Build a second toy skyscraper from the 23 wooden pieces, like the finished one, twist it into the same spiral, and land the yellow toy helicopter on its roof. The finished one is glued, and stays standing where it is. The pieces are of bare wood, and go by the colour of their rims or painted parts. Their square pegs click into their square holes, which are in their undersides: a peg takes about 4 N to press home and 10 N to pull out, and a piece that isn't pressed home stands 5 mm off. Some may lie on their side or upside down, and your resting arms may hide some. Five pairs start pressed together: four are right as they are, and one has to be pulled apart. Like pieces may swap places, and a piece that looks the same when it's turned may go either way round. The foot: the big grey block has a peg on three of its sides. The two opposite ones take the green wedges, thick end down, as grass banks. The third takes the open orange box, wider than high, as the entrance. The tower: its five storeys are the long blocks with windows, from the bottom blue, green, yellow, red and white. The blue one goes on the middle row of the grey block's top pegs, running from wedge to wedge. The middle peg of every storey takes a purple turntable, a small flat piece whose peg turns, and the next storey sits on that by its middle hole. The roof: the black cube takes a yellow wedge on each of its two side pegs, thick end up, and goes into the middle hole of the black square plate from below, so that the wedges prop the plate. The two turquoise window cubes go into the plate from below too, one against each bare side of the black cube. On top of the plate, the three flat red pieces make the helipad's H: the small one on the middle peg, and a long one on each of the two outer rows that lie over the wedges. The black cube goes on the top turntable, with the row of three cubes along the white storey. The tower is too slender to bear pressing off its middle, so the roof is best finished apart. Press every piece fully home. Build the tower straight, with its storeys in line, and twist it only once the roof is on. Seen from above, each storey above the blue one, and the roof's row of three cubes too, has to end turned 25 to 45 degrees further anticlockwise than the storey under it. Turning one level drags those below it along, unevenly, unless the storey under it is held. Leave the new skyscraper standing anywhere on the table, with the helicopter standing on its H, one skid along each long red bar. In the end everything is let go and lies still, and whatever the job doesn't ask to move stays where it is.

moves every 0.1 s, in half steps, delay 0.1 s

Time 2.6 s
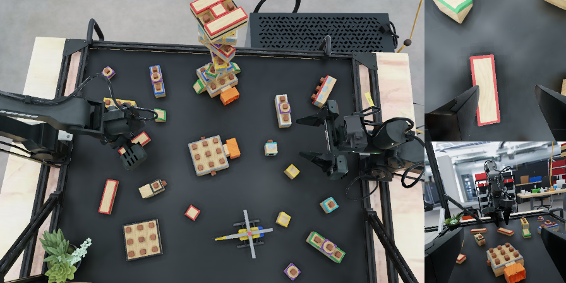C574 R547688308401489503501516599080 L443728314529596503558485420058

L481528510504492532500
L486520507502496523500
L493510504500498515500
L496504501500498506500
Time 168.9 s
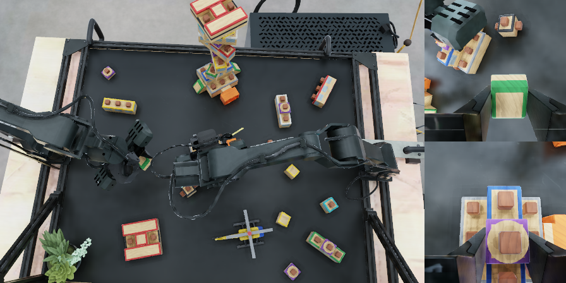C574 R494729309485586549596501528031 L455713298557582500438543435031

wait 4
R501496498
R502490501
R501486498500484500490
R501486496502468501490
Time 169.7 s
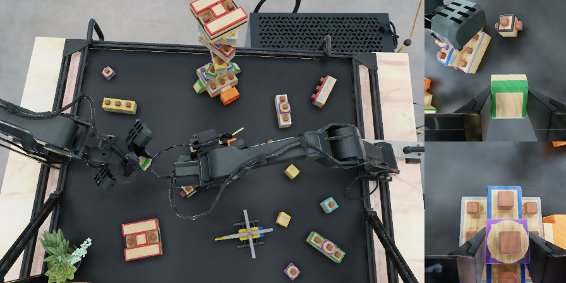C574 R495729309485586548596500529031 L455713298557582500438543435031

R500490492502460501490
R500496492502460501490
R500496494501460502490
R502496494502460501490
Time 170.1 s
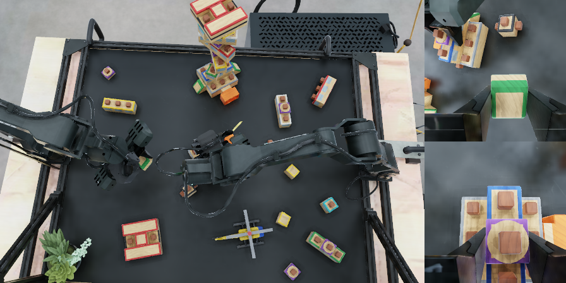C574 R495728308473586543585500553031 L455713298557582500438543435031

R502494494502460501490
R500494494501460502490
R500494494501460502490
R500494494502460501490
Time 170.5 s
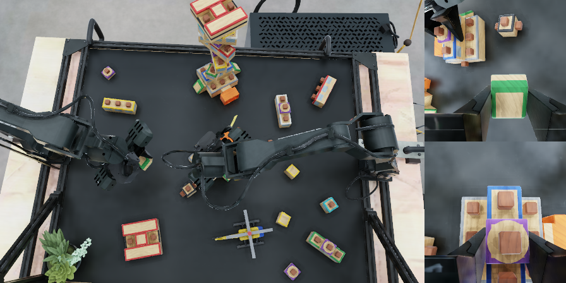C574 R496728307463587533566500575031 L455713298557582500438543435031

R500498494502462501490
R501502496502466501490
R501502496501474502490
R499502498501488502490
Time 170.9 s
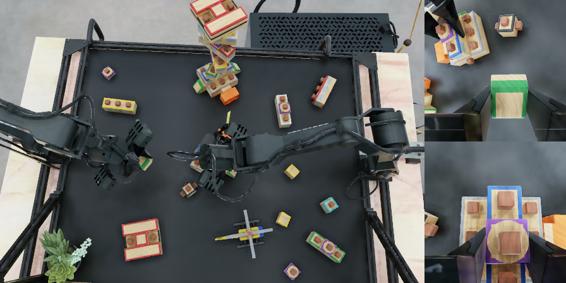C574 R496729306456587523546500589031 L455713298557582500438543435031

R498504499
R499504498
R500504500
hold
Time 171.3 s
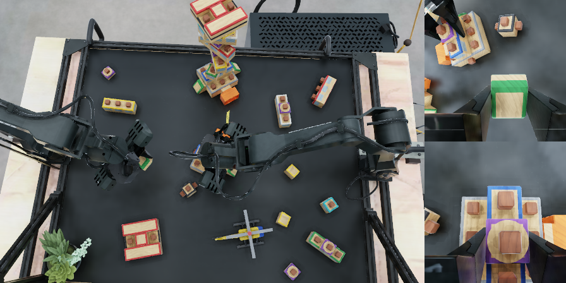C574 R496729306454586522543500590031 L455713298557582500438543435031

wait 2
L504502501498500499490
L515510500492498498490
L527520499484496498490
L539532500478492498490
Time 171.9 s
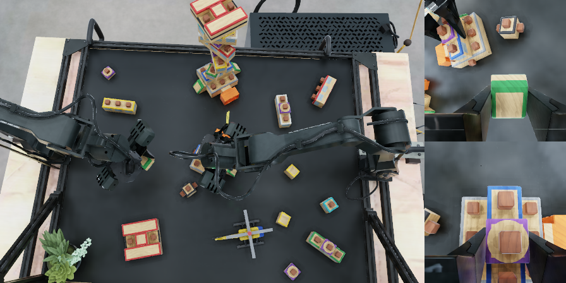C574 R496729306454586522543500590031 L457714298558582497439541432031

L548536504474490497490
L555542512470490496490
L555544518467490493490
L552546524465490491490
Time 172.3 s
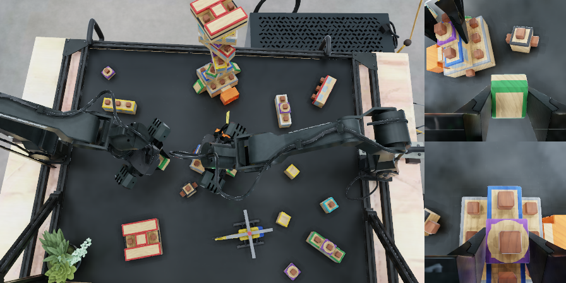C574 R496729306454586522543500590031 L467722300560579486445528422031

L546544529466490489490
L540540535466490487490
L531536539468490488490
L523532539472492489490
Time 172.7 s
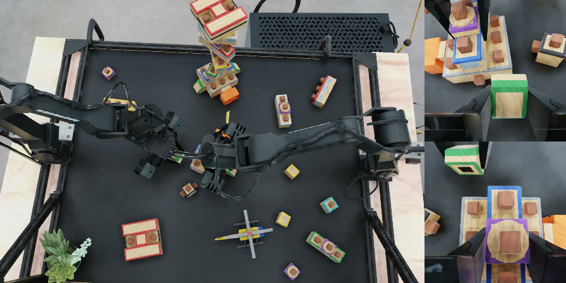C574 R496729306454586522543500590031 L476730306568569474453513413031

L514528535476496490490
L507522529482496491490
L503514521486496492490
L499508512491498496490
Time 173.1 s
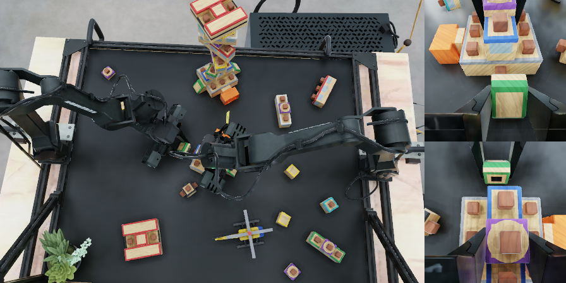C574 R496729306454586522543500590031 L479735313574559467458502409031

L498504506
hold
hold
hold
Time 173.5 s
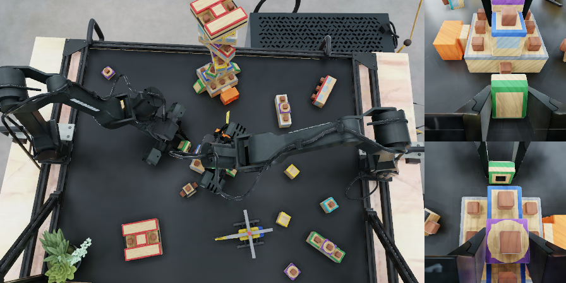C574 R496729306454586522543500590031 L478736314575557465458499409031

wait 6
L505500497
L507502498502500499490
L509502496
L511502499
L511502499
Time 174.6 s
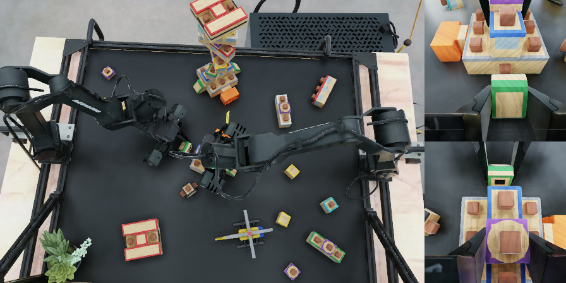C574 R496729306454586522543500590031 L479736313575557465458500409031

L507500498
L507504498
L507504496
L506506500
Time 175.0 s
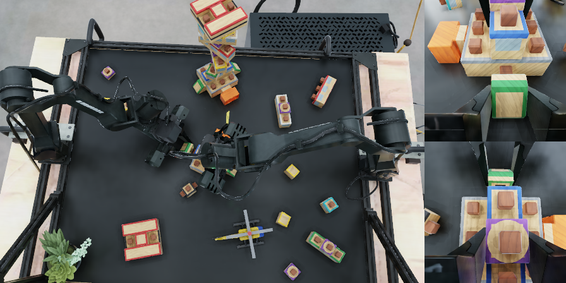C574 R496729306454586522543500590031 L481737313575557465458500409031

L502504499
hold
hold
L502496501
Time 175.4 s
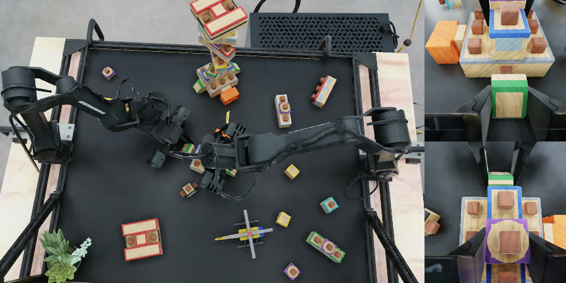C574 R496729306454586522543500590031 L481738312575557466458501409031

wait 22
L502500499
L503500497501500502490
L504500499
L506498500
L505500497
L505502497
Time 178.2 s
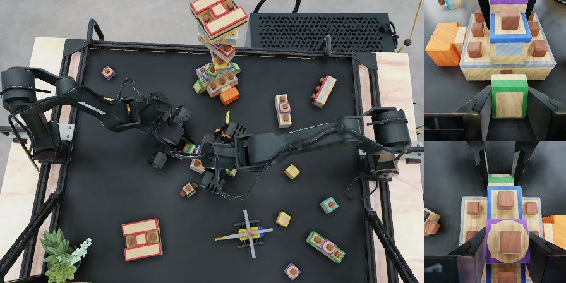C574 R496729306454586522543500590031 L482738312574558466458501409031

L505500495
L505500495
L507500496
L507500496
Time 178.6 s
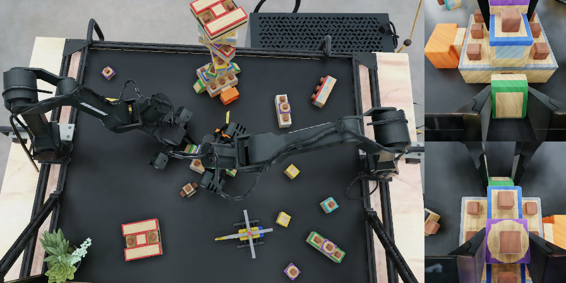C574 R496729306454586522543500590031 L483738311574558466458501409031

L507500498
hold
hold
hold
